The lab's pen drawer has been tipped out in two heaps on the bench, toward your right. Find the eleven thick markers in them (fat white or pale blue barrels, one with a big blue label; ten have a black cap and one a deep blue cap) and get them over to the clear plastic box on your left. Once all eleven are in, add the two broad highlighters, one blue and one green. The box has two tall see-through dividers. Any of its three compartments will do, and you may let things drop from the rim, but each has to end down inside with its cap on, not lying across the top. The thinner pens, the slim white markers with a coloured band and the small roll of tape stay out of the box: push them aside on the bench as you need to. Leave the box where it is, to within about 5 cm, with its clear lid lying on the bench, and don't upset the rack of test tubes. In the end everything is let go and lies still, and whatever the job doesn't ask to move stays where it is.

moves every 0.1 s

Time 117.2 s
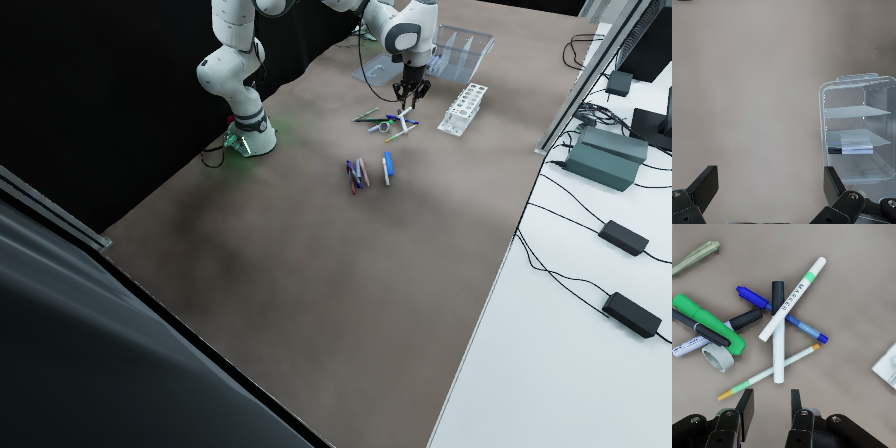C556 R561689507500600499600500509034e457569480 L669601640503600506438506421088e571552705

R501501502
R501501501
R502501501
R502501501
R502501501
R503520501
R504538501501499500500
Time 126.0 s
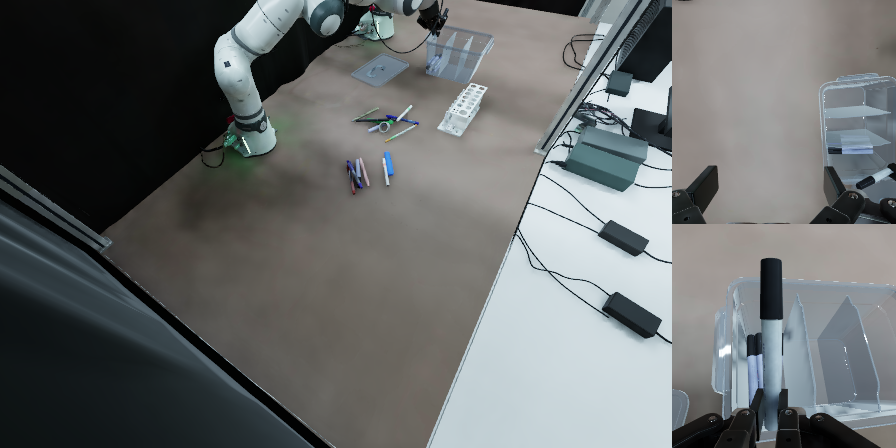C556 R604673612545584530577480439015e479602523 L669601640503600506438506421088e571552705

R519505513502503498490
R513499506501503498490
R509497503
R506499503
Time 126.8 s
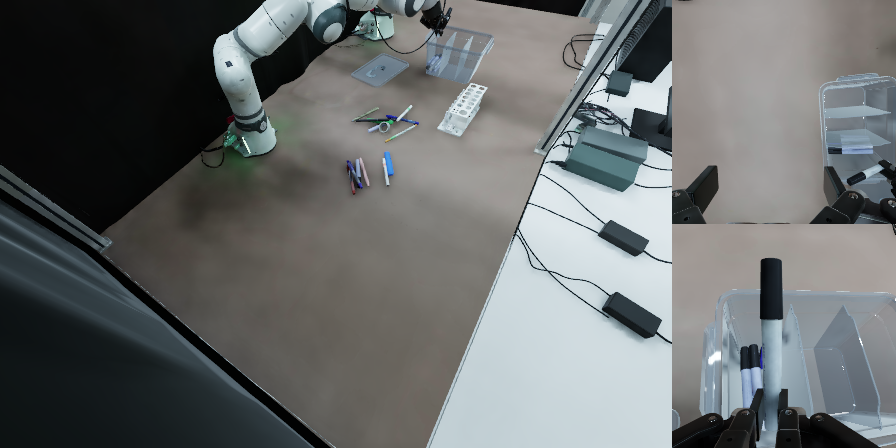C556 R608673615547583530575480437015e481608527 L669601640503600506438506421088e571552705

R502501500
R501500499
R501498498
R500498498
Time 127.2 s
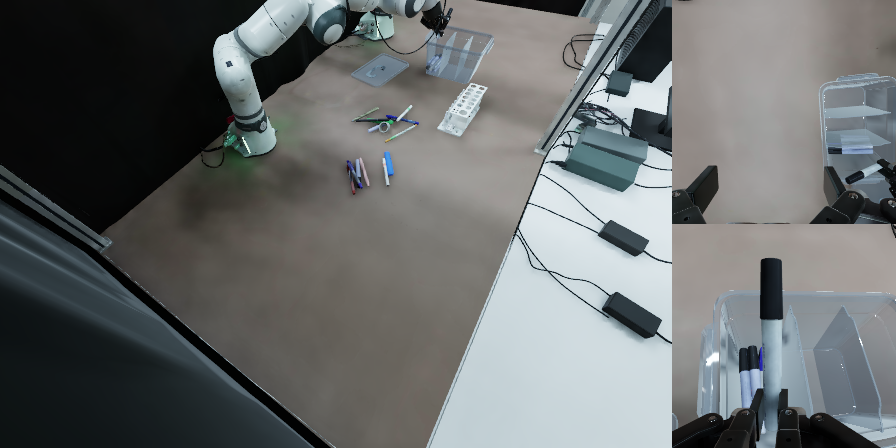C556 R609674615548583530575480437015e481609527 L669601640503600506438506421088e571552705

hold
hold
hold
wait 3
R499500499499499501519
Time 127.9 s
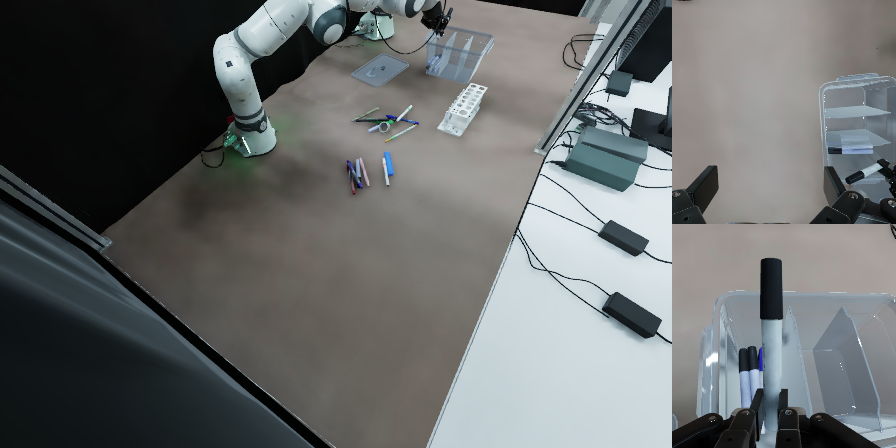C556 R609673615548583530575480436015e481609527 L669601640503600506438506421088e571552705

R499500499499499501519
R492497491499499500519
R486494483500499500510
R470490463499501502500
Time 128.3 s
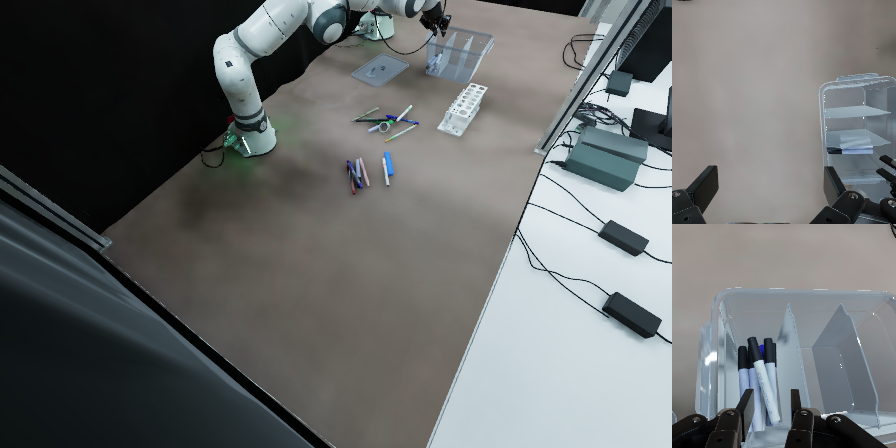C556 R608673613548583529575480436034e480606525 L669601640503600506438506421088e571552705

R455486444499502505500
R438484427498504509500
R426484416497505512500
R418490411496507515500
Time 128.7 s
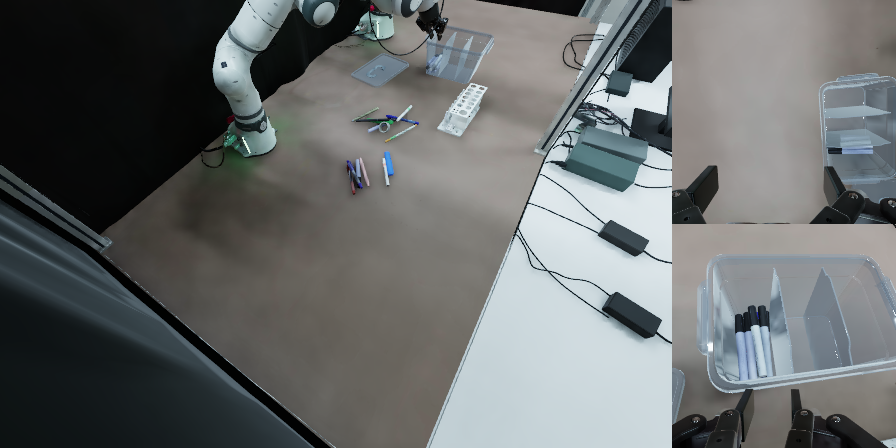C556 R598669595543586527573485433034e475588513 L669601640503600506438506421088e571552705

R414495411495508516500
R413503412494508516500
R415507413493508517500
R417508413493509516500
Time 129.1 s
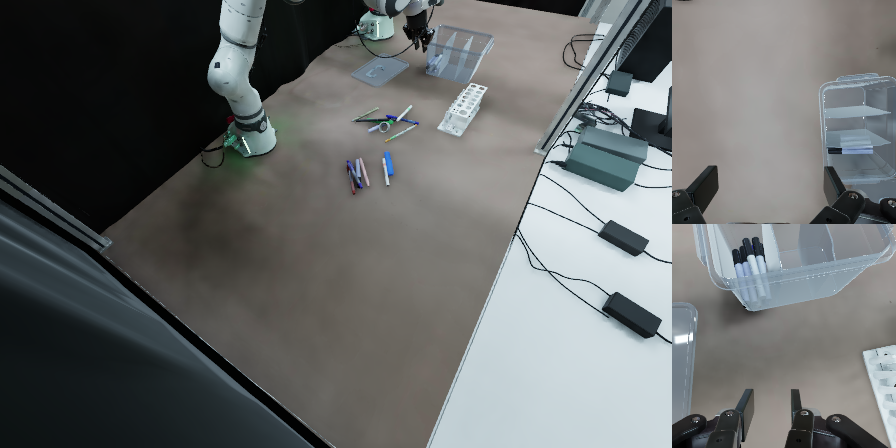C556 R578669571530593520568494427034e461570502 L669601640503600506438506421088e571552705

R420508414493509516500
R423507414492509515500
R424506415492509514500
R426508417492509513500
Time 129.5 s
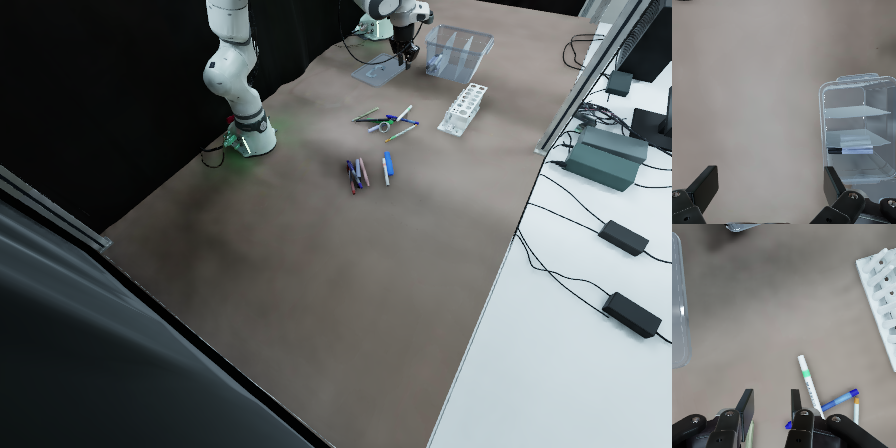C556 R558672546515598511561500421034e447560498 L669601640503600506438506421088e571552705

R427511418492509512500
R430521420492508511500
R432529421493508509500
R441538431494506507500
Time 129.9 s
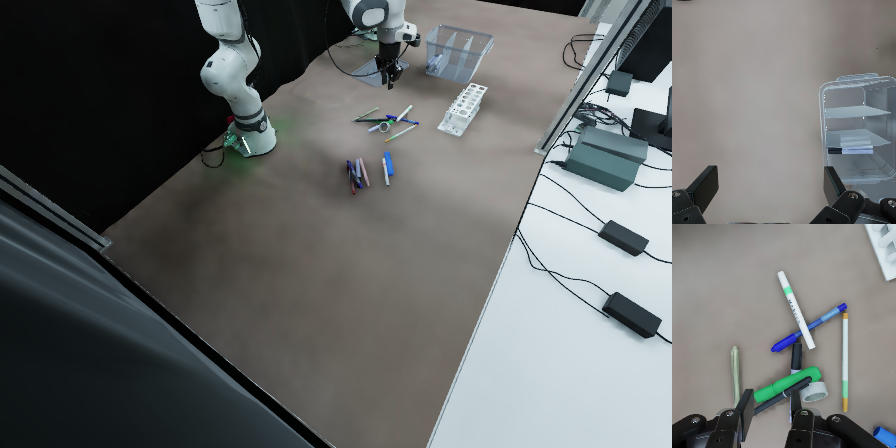C556 R539679524503600503553501415034e436555497 L669601640503600506438506421088e571552705

R448544440495505505500
R464538459497503501500
R476530472
R487516483
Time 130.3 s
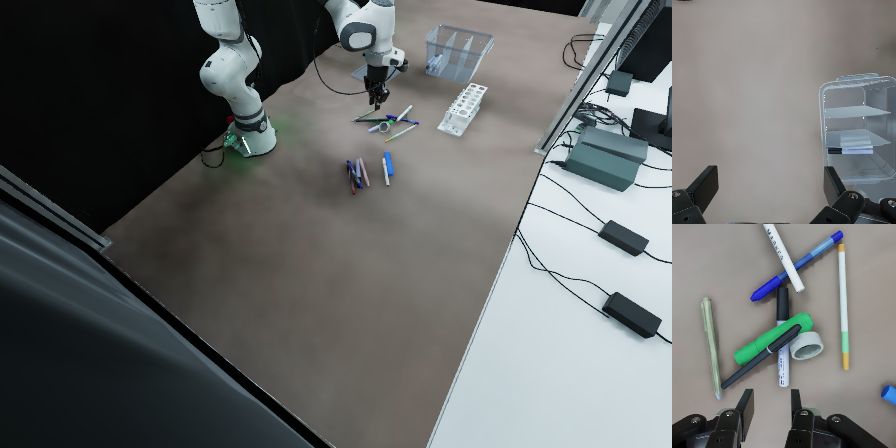C556 R528691512498600501549502413034e434555496 L669601640503600506438506421088e571552705

R494506489499498498500
R499501492498497498500
R500499492498497498500
R500499492498498498500
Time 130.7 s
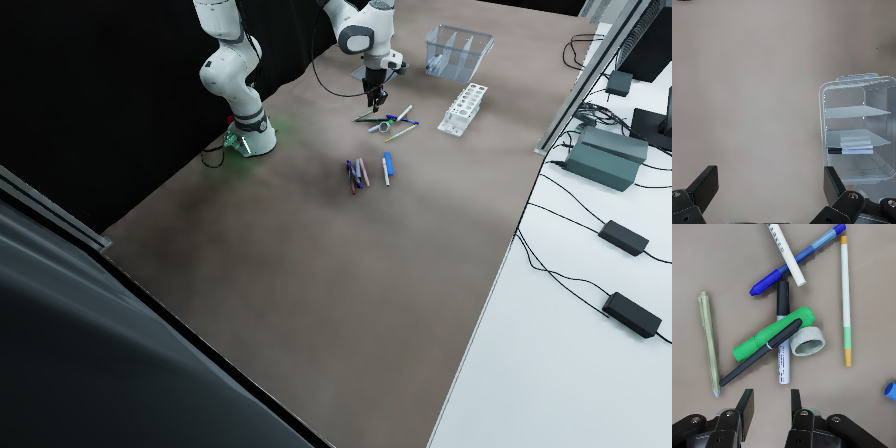C556 R527692512498600501549502413034e434555496 L669601640503600506438506421088e571552705

R501499492498498498500
R500499492498498498500
R499499493
R498499496
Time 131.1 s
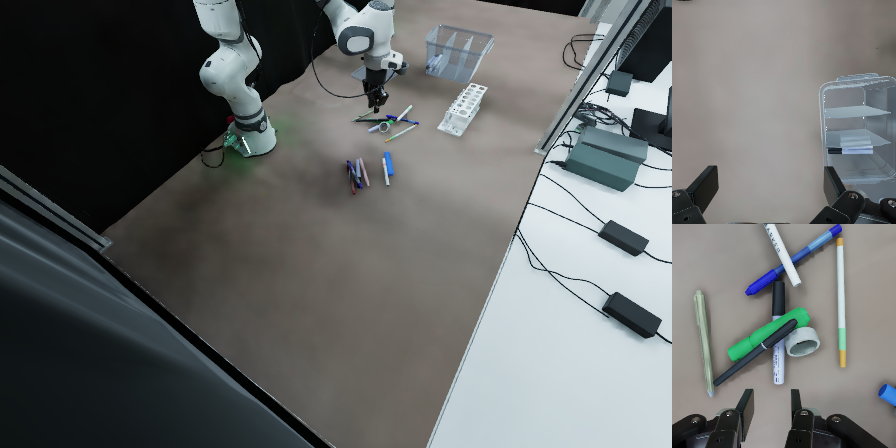C556 R528692510499600500551501414034e434555496 L669601640503600506438506421088e571552705

R498498498
R498498499
R499498500
hold
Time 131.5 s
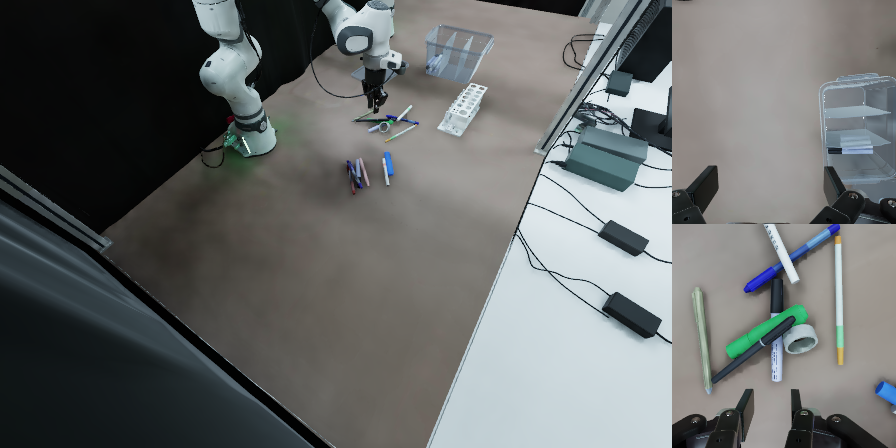C556 R527691510500600499551500414034e433554496 L669601640503600506438506421088e571552705

hold
hold
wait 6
R502519502
R505538502
